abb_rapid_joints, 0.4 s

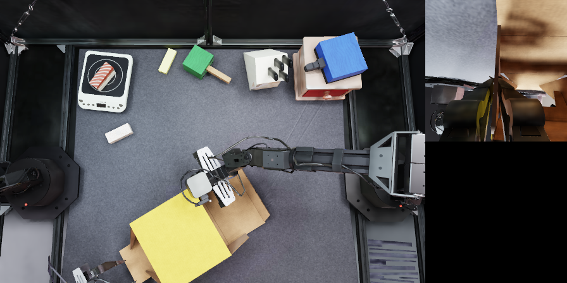R joints -8 18 20 76 25 -103, -16 55 68, -33 67 -67, -88 -48 -4, 3. L joints -67 8 32 50 66 -125, -227 211 81, 33 -61 -72, 86 51 -3, 54. Camera -3 -1 857, 14 0 -99, 0 -100 0
T_ROB_R: MoveAbsJ [-8.4,17.5,20.4,75.7,25.4,-102.8], vmax, fine, tool0;
T_ROB_R: g_MoveTo 2.8;
T_ROB_L: MoveAbsJ [-67.0,8.4,31.7,49.9,65.7,-125.5], vmax, fine, tool0;
T_ROB_L: g_MoveTo 53.6;

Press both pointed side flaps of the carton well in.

T_ROB_R: MoveAbsJ [-8.7,17.5,21.1,75.6,25.1,-102.6], vmax, fine, tool0;
T_ROB_R: g_MoveTo 0.0;
T_ROB_L: MoveAbsJ [-65.1,8.3,33.3,49.1,62.8,-124.4], vmax, fine, tool0;
T_ROB_L: g_MoveTo 54.0;
